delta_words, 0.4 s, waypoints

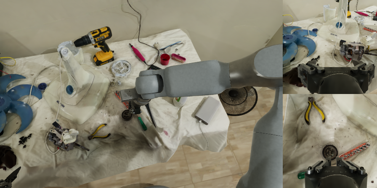R -56 794 374, -29 95 13, -23 -20 95, 14. L -473 681 114, 13 60 79, 99 1 -17, 102. Camera 846, 0 86 51, 100 0 0

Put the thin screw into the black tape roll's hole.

R right 91 up 2 away 92 tipnear 7 cw 27 tipright 2 open 1
